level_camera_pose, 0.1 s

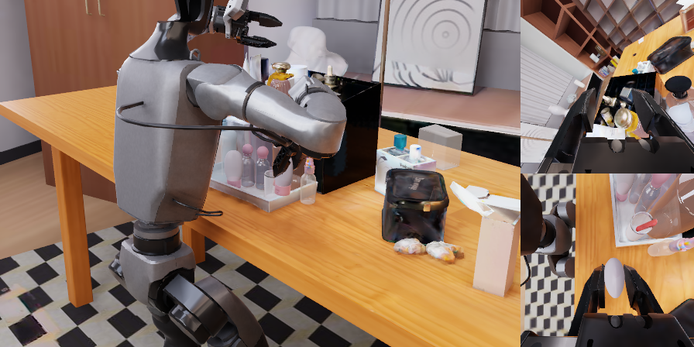R 46 419 1156, -36 86 37, 76 4 65, 26. L 32 190 1412, 97 18 -15, -23 69 -68, 50. Camera 530, 0 35 94, 100 -1 0
R512605539464586537576504565026 L508548603597518485477569432050

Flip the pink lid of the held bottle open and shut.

R512609539466587536576503565012 L508548605598518488479569431050
